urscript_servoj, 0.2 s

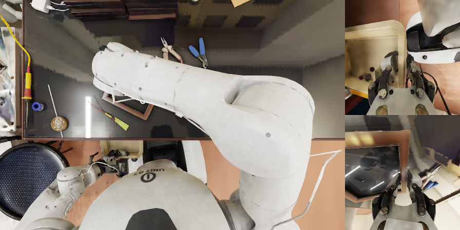R joints 45 -100 -47 -83 41 13 57, 438 1 27, 25 -14 -96, 79 -54 28, 19. L joints -38 35 95 -134 114 -35 -1, 100 155 -155, 13 -63 -76, -97 9 -25, 20. Camera 267 -55 656, -1 -4 -100, -13 -99 4
servoj([0.7893, -1.7485, -0.8170, -1.4546, 0.7220, 0.2243, 0.9994]) # right
rq_move(215) # right
servoj([-0.6644, 0.6159, 1.6534, -2.3347, 1.9910, -0.6047, -0.0162]) # left
rq_move(213) # left

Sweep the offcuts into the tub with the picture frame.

servoj([0.7286, -1.7814, -0.8384, -1.3016, 0.6645, 0.1044, 1.0299]) # right
rq_move(255) # right
rq_move(255) # left
